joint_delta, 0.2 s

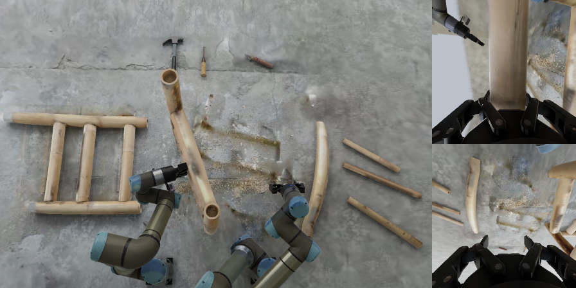R joints 46 -127 110 -96 -69 -41, 380 -329 439, 51 1 -86, -3 100 -1, 88. L joints 77 -83 127 -203 -145 -71, 481 75 359, 33 -92 -22, -6 21 -98, 77. Camera 2 3 2158, 31 -1 -95, 0 -100 1

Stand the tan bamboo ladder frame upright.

R532534458548509513500 L501507505482498500460
